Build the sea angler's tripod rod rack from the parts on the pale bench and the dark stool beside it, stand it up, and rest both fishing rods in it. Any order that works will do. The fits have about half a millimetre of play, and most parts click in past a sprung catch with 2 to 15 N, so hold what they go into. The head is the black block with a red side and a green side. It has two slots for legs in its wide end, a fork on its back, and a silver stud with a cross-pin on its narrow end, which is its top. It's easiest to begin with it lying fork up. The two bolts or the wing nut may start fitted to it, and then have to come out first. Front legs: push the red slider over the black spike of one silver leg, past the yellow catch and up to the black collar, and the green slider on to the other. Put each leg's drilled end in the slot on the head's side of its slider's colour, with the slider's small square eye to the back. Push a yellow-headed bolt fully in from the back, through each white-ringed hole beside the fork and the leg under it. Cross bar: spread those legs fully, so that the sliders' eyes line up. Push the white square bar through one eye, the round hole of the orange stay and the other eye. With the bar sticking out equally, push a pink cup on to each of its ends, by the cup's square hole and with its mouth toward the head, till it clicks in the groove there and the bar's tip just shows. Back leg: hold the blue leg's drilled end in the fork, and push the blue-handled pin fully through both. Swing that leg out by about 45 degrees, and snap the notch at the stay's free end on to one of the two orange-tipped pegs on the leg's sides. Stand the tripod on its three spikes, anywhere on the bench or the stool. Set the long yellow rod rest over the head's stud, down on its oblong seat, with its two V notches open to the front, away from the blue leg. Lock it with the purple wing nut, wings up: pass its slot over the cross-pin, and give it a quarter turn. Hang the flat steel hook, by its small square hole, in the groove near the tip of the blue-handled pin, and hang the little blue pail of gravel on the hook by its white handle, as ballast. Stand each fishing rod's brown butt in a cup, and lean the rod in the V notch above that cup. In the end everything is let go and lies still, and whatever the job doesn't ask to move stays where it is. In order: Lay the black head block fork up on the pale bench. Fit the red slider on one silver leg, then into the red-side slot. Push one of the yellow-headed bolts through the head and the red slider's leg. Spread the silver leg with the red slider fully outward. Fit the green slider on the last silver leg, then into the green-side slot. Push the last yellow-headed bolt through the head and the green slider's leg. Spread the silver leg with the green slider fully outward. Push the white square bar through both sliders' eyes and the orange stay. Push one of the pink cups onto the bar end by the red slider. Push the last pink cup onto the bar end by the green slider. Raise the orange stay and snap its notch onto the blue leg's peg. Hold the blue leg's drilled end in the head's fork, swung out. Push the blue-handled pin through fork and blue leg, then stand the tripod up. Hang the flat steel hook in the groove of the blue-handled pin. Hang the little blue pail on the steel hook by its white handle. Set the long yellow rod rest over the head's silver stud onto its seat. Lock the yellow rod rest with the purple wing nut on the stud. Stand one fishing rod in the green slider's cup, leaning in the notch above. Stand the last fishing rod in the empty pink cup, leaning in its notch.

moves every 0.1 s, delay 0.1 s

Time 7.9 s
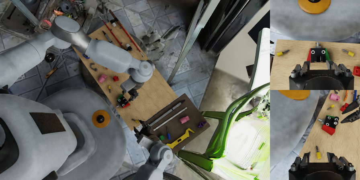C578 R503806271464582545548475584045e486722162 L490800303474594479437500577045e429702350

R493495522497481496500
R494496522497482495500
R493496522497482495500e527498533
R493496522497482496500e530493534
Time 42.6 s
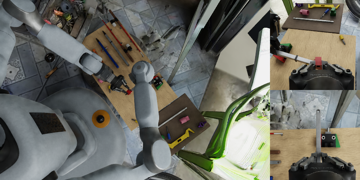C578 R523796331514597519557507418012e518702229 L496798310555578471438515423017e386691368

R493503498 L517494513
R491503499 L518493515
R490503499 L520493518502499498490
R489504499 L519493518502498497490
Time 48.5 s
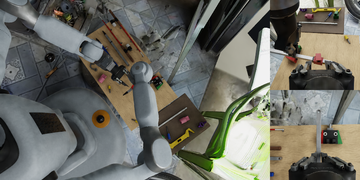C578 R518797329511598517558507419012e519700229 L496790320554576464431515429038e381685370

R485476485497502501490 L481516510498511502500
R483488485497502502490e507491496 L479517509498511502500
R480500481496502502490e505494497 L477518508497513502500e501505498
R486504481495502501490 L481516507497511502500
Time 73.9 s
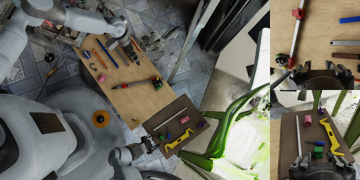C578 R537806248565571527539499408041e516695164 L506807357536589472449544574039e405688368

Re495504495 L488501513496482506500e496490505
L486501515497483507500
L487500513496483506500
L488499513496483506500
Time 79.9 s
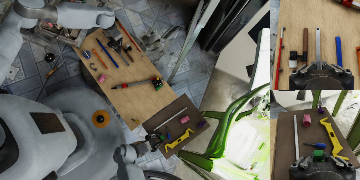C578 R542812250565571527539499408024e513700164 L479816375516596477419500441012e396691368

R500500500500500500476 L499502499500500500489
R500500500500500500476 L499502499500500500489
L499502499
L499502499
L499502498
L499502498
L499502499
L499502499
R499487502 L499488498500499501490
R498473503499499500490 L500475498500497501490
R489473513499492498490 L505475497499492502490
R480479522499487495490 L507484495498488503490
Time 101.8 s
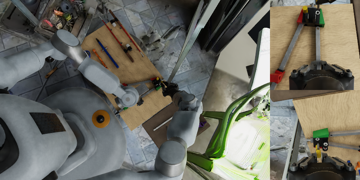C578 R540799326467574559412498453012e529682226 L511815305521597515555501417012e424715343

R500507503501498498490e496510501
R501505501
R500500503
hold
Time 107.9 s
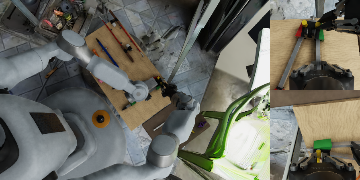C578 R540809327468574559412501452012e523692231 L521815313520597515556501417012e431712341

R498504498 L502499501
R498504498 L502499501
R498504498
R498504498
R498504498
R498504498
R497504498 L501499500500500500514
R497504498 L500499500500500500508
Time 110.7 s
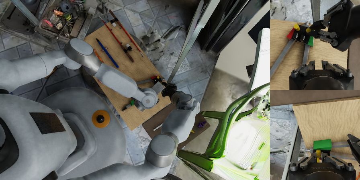C578 R540809328467573559413500451012e522694231 L530813308519596520569501428019e440712332

R501504498 L492506495
R502504498 L492506496
R502504498 L492507496
R501504498 L492507496
R501504498 L494505497
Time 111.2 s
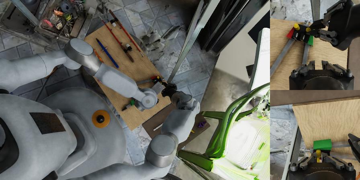C578 R540809328467573559413500451012e522694231 L530813307519596520569501428019e440712332

R501504498 L494505497
R501504498 L494505497
R501504498 L494505497
R501504498 L494505497
R501504498 L495504498
R501504498 L497503499
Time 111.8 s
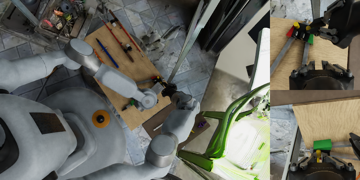C578 R540809328467573559413500451012e522694231 L529814307518596519569502428019e440713332

R501504498 L498502499
R501503498
R501503498
R501504498
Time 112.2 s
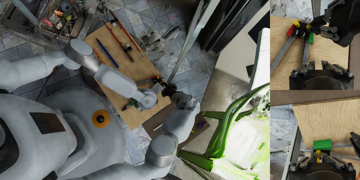C578 R540809328467573559413500451012e522694231 L528815307518596519569502428019e440713332

R501504498
R501504498
R502504498
R501504498
R501504498
R501504498
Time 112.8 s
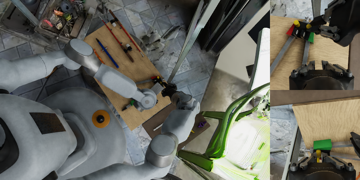C578 R540809328467573559413500451012e522694231 L528815306518597519569502428019e440713332

R501503498 L504499498498498498500
R501503498 L508499497496496497500
R501503498 L510499497495494497500
R501502499 L511500498495494497500
R501502499 L510500496495495498500
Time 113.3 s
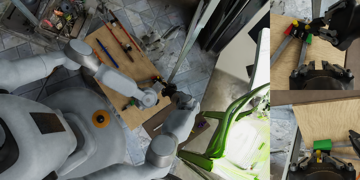C578 R540809328467573559413500451012e522694231 L532815305521597515574494433019e439713331

R501502499 L508499497496496498500
R501502499 L507499498497496498500
R501502499 L506500497497496498500
L507500497497496498500
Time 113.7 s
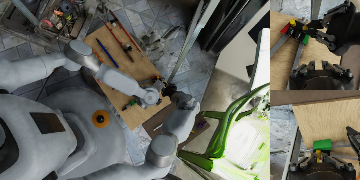C578 R540809328467574559413500451012e523694231 L535815304522597511577489438019e439714331

R501501499 L508499497497497498500
L505499498498498499500
R501501499
R503501499
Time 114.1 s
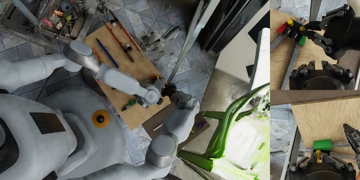C578 R539809328467574559413500451012e523693231 L536814303524597509579486440019e439714330

R503501499
R503501499
R503501499
R503501499
R504501499
R504501499
R504501499
R503501499
R504501499
R504501499
R504501499
R504501499
R504501499
R503501499
R503501499
R503501500
R503501500
R502501499
R502501499
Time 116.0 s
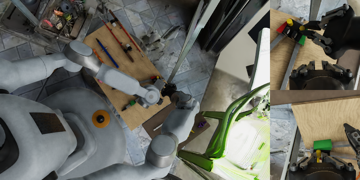C578 R539809328467574559413500451012e523693231 L536814303524597509579486440019e439714330

R502501499
R502501499
R502501499
R502501499
R502501499
R502501499
R502501499 L504500500498498499500
L509500500496496497500
R501501500 L511500501495495497500
L509500501495495497500
L506500501498497498500
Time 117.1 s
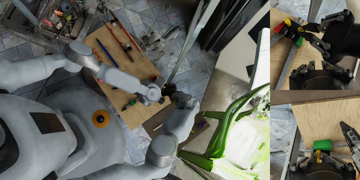C578 R539809328467574559413500451012e523693231 L540814303527596504582479446019e439715329

hold
hold
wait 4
L491496503
L481491504
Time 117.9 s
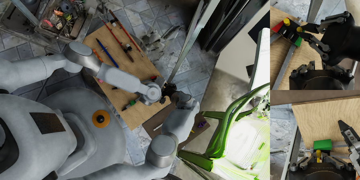C578 R539809328467574559413500451012e523693231 L540814303528596505582479447019e437715331

L474492503502504501500
L473494500504508501500
L471497498507512501500
L468499498509514502500
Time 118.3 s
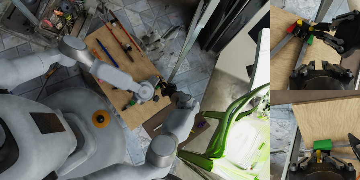C578 R539809328467574559413500452012e523693231 L529811306527596509578484439019e431715337

L480500495505509501500
L483500496504507501500
L481499499506508501500
L479500499506509501500
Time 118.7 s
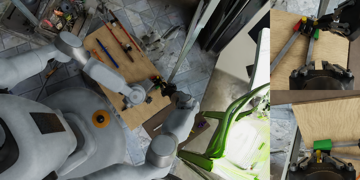C578 R539809328467574559413500452012e523693231 L521811307527595515570491429019e428714341

L488500497503506501500
L490500498503505501500
L491499500503505500500
L489499499503504501500
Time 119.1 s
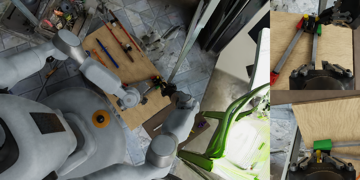C578 R539809328467574559413500452012e523693231 L516811306528594518564496423019e426714343

L491499500502504501500
L493499498502504500500
L492499500503504500500
L491500498502504501500
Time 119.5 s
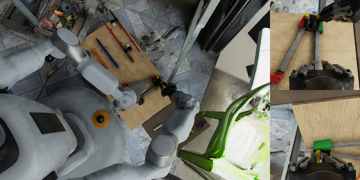C578 R539809328467574559413500452012e523693231 L513811307528594520560499420019e424713344

L494500499501503501500
L497499500
hold
hold
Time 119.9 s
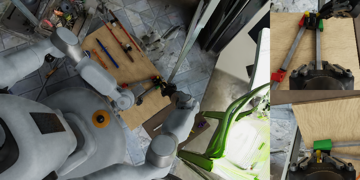C578 R539809328467574559413500452012e523693231 L512811307528594521559500419019e424713345

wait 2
L503504501
L506510502499500500500
L506513503
L504513503
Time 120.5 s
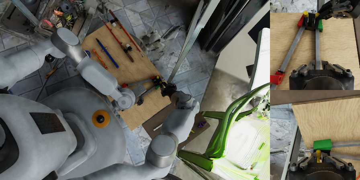C578 R539809328467574559413500452012e523693231 L514814308529594520558500419019e424713344

R500500499 L501509500
L499504498
L503502494499497500500
L506501491499494500500
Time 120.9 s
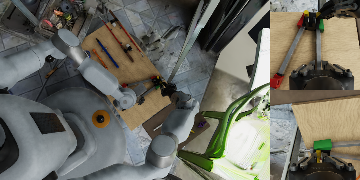C578 R539809328467574559412500452012e523693231 L514816308528594521560500420019e426714342

L508501489500493500500
L508501490500492500500
L507502489499492500500
L508501490499492500500
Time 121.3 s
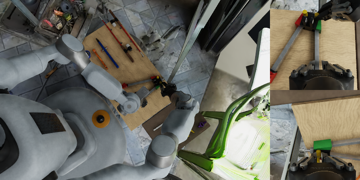C578 R539809328467574559412500452012e523693231 L518816305526594524568499427019e429716338

L504501494499495500500
L504501493499496500500
L504502494500495500500
L505501491500496500500
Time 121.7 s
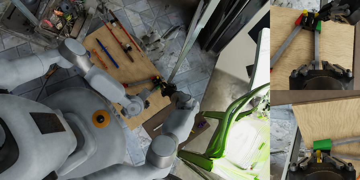C578 R539809328468574559412500452012e523693231 L520816303524594526574499432019e432717334

L505501492499496500500
L505501492499495500500
Re499504496 L505501492499495500500
Re499504496 L504501493499497500500e510496495
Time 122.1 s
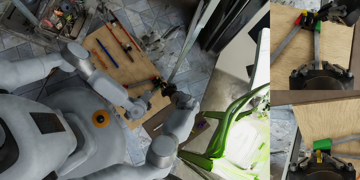C578 R540809328468574558413501451012e523693230 L522816301523594527578499437019e434718331

L501501495e507495499
L502499499
L501499499
L501500498
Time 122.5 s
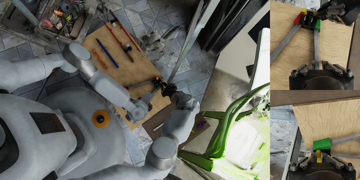C578 R540809328468574559412500452012e523694230 L522816300522594527579499438019e436717330

L501500498
L501500498
L501500498
L501500498
L501500498
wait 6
R500500500500500500514 L500500500500500500508
R500500500500501500509 L500499500500500500508
R500500500500501500507 L500499500500500500506
R502498500 L499499501
